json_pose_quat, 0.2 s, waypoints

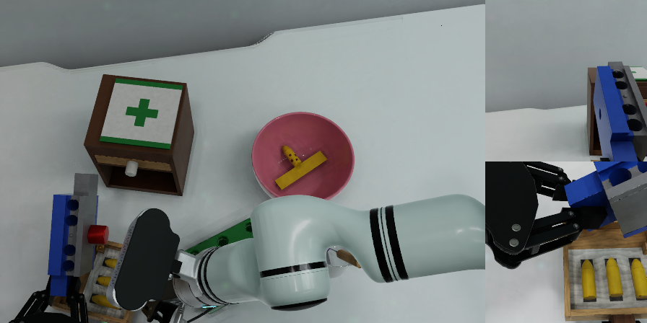R 289 86 53, 21 46 -86, 91 -41 0, 18. L 296 182 116, 93 -23 -28, -24 -97 0, 19. Camera 96 1 806, 42 -8 -90, -18 -98 0
{"right": {"position": [0.289, 0.086, 0.053], "rotation": [0.143, -0.810, -0.524, -0.220], "gripper": 0.018}, "left": {"position": [0.296, 0.182, 0.116], "rotation": [0.073, 0.794, -0.099, 0.596], "gripper": 0.019}}

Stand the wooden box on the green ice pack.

{"right": {"position": [0.267, -0.052, 0.091], "rotation": [0.147, -0.792, -0.552, -0.215], "gripper": 0.000}, "left": {"position": [0.292, 0.162, 0.076], "rotation": [0.070, 0.882, -0.127, 0.448], "gripper": 0.000}}
